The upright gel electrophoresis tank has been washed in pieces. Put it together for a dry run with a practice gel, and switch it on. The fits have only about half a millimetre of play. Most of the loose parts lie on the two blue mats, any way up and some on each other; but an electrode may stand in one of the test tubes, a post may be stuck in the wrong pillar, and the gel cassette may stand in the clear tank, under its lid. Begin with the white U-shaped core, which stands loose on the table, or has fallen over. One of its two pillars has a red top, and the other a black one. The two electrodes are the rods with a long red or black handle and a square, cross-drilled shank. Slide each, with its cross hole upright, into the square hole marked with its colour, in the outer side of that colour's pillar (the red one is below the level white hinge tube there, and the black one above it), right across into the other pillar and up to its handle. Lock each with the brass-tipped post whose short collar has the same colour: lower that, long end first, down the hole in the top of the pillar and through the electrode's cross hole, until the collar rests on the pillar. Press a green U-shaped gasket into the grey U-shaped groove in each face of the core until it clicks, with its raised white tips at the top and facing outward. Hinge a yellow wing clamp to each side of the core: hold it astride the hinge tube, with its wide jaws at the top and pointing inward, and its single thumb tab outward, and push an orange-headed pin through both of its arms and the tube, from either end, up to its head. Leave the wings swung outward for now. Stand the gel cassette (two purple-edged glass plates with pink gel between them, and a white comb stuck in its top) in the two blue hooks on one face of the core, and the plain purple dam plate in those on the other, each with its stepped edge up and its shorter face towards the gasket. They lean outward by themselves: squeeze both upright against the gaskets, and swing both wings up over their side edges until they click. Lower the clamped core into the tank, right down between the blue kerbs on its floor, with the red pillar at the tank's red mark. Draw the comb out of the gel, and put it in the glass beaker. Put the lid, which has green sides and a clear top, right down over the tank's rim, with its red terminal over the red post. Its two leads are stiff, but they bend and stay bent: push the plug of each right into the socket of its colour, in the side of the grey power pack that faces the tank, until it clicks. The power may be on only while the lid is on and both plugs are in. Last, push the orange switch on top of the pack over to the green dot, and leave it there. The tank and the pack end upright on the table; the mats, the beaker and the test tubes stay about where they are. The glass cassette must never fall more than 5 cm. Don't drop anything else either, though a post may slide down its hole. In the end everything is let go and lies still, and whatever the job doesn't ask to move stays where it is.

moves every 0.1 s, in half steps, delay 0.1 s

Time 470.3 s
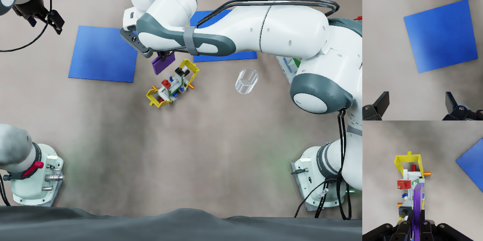C572 R489735383511599489432515572011e583643329 L396714397500600500594500467088e372615282

R493566500
R493566500
R497562498
R498556496
R499546494
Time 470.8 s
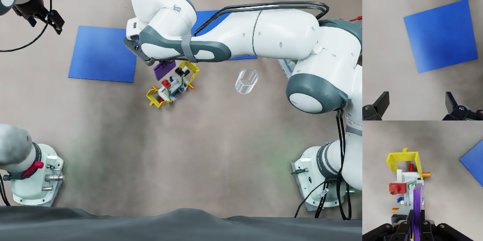C572 R490746382511599489432515572011e582645330 L396714397500600500594500467088e372615282

R498530496
R498524496
R498520496
R498520496
R498520496
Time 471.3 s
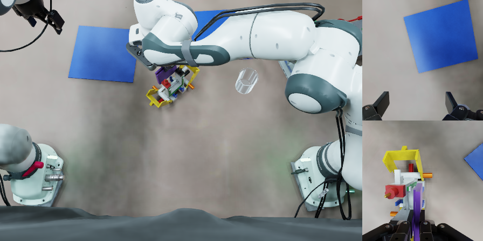C572 R491752381511599489432515572011e581645330 L396714397500600500594500467088e373615282

R498520496
R499520494
R498516496
R497512498
R496506500
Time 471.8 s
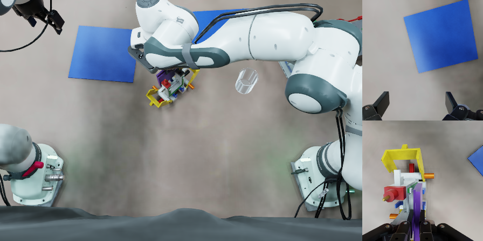C572 R491755380511599489432515572011e581645330 L396714397500600500594500467088e373615282

R493502500
R493502500
R493502500
R493502503
R493502503
R493502503
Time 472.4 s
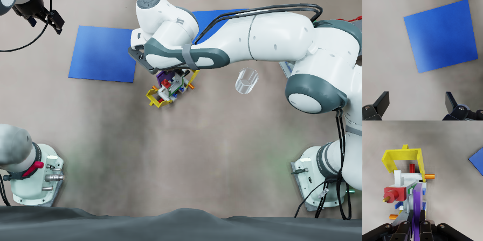C572 R491755380511599489432515571011e581645330 L396714397500600500594500467088e373615282

R493502503
R493500503
R496500502
hold
hold
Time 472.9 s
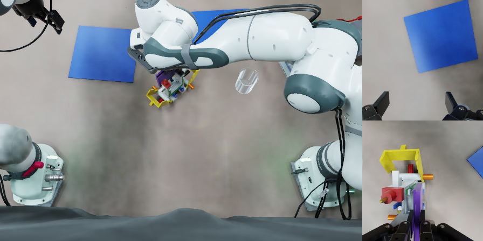C572 R491756380510599489431515571011e581646330 L396714397500600500594500467088e373615282

hold
hold
R502498497
R502498497
R502498497
R502498497
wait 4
